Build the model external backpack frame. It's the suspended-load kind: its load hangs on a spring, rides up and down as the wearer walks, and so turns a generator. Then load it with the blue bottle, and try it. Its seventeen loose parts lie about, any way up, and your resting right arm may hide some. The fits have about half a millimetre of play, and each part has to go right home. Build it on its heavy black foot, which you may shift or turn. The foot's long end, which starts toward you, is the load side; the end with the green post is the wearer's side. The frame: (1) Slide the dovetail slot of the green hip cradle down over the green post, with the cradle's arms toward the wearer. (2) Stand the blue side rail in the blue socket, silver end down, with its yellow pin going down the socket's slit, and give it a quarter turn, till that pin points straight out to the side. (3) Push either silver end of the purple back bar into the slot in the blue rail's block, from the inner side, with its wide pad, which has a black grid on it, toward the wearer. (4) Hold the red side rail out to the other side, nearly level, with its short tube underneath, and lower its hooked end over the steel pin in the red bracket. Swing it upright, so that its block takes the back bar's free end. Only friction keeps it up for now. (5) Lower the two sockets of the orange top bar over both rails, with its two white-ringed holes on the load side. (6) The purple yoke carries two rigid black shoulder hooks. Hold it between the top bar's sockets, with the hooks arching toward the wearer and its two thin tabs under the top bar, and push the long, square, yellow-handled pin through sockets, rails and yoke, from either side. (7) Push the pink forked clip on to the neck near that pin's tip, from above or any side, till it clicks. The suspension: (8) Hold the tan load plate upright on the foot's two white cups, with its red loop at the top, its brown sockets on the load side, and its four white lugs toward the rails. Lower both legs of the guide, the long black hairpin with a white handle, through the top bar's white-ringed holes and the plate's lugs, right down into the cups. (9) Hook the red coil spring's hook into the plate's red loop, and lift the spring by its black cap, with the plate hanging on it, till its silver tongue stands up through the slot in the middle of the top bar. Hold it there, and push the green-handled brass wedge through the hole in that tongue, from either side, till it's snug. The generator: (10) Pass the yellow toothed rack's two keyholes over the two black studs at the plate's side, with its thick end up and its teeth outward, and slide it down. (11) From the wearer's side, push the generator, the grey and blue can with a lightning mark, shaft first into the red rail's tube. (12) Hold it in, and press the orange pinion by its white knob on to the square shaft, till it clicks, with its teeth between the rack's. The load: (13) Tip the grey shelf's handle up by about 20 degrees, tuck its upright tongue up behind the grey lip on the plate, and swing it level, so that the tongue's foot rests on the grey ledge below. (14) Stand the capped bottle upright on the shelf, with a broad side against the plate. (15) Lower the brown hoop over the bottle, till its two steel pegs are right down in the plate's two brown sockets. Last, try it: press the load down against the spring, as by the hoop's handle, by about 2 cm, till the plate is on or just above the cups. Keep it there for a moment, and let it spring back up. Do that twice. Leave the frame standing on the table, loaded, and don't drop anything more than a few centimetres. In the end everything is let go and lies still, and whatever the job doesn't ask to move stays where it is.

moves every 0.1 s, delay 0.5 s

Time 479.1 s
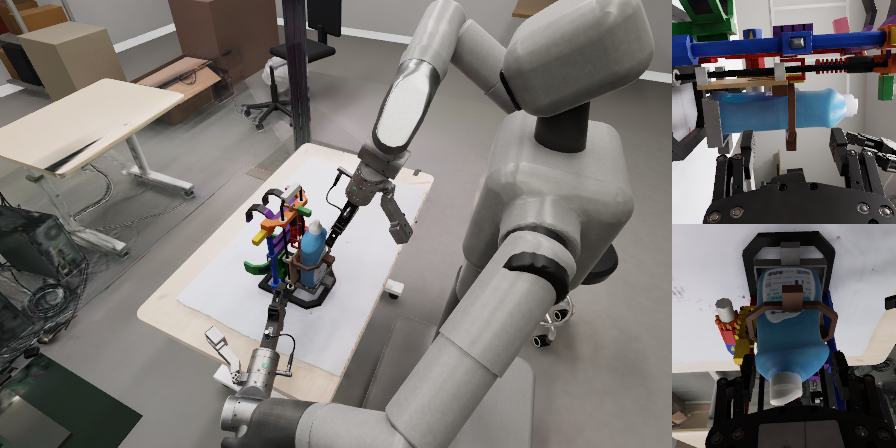C544 R500652397470594516455501411060e554559450 L470677374512495599503400495058e520633285

hold
hold
hold
hold
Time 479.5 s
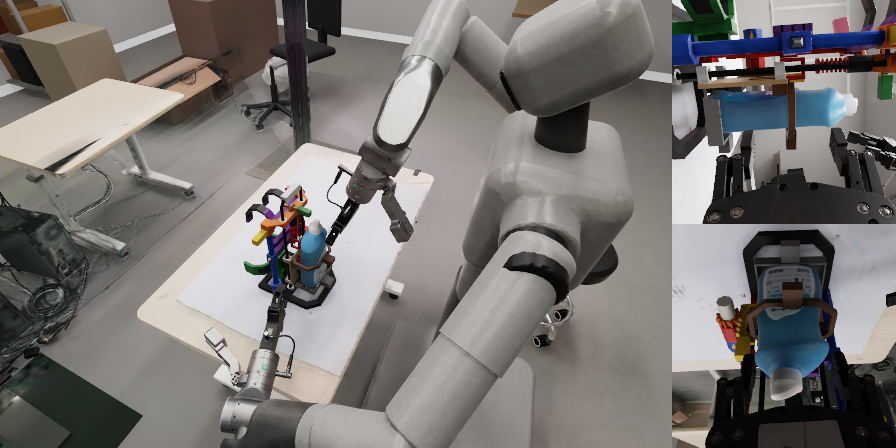C544 R500651397470594516454501411060e555557449 L470677374512496599503400495058e520633285

hold
hold
hold
hold
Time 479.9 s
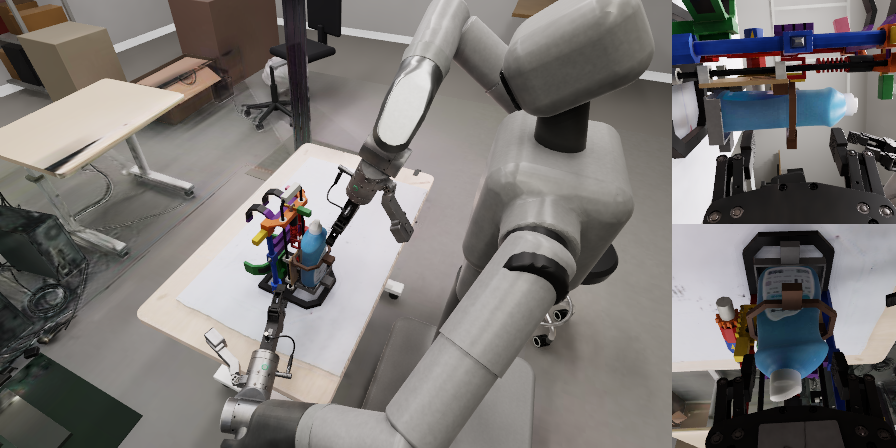C544 R500652396470594516455501411060e555557449 L470677374512496599503400495058e520633285

hold
hold
hold
hold
